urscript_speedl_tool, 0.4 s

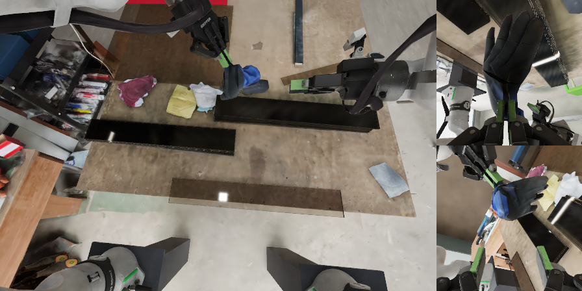R 178 414 317, -96 24 14, 28 84 46, 67. L 3 395 394, 51 77 -39, 60 0 80, 9. Camera 675, -4 93 36, 100 4 0

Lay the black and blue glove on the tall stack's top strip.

speedl(in_tool([0.032, -0.007, 0.082, 0.21, 0.12, -0.01]), a=5) # right
rq_move(67) # right
speedl(in_tool([0.000, 0.000, 0.000, 0.00, 0.00, 0.00]), a=5) # left
rq_move(254) # left
